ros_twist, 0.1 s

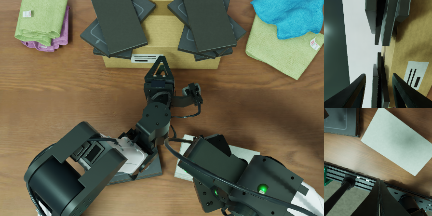R 128 -92 204, 18 9 -98, 33 -94 -3, 0. L 417 11 158, 99 -9 -4, -5 -7 -100, 40. Camera 32 11 904, 35 0 -94, 0 -100 0

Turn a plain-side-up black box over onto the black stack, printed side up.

right_twist: {linear: {x: 0.002, y: -0.002, z: -0.004}, angular: {x: -0.01, y: 0.02, z: 0.01}}
right_gripper: {position: 0.000}
left_twist: {linear: {x: 0.088, y: 0.011, z: 0.006}, angular: {x: -0.01, y: -0.03, z: 0.03}}
left_gripper: {position: 0.039}
